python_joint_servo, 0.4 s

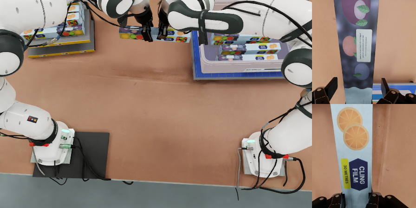R joints 24 21 26 -96 1 127 137, 449 16 281, -1 25 -97, -100 -2 1, 37. L joints -13 13 -33 -108 -4 129 -133, 448 53 282, 0 -25 -97, 100 2 0, 80. Camera -196 -1 1142, 33 1 -94, 5 -100 0
right.servo_j([0.427, 0.362, 0.451, -1.684, 0.026, 2.215, 2.386])
right.gripper.move(0.037)
left.servo_j([-0.231, 0.222, -0.584, -1.887, -0.069, 2.245, -2.324])
left.gripper.move(0.080)

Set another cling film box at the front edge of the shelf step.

right.gripper.move(0.000)
left.servo_j([-0.228, 0.221, -0.586, -1.890, -0.077, 2.255, -2.317])
left.gripper.move(0.038)
